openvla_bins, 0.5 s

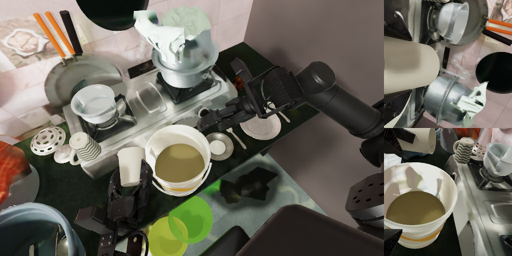R 44 7 613, -70 42 58, 64 0 77, 107. L -173 108 575, -8 -75 66, 93 -30 -23, 76. Camera 819, 0 -54 -84

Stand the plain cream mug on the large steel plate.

85 124 88 93 106 136 255 167 90 126 150 161 154 82
